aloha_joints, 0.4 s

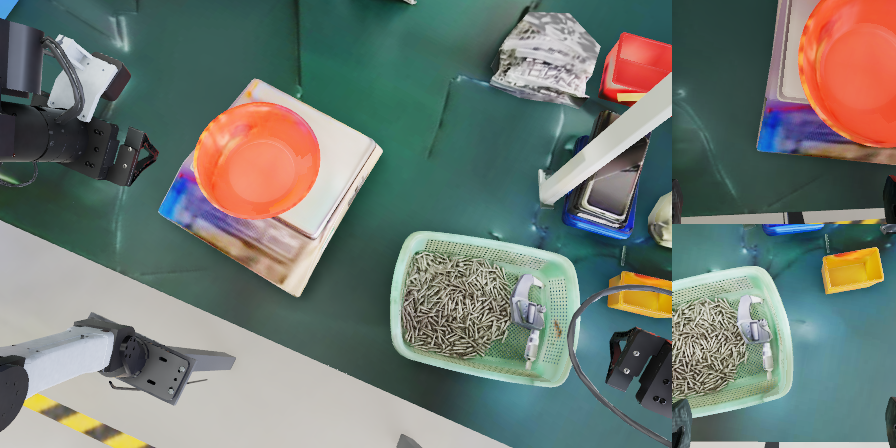R joints -13 78 99 -84 -6 -12, 278 -354 318, 46 1 -89, 1 -100 -1, 98. L joints 13 78 97 -85 7 12, 272 353 311, 44 -3 -90, -1 -100 3, 98. Camera 127 -20 875, 26 11 -96, 39 -92 0
[0.230, 1.354, 1.700, -1.483, 0.126, 0.205, 1.00, -0.222, 1.361, 1.729, -1.470, -0.110, -0.201, 1.00]

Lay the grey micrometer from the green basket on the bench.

[0.277, 1.390, 1.631, -1.411, 0.237, 0.207, 0.86, -0.177, 1.326, 1.539, -1.353, -0.083, -0.186, 0.74]
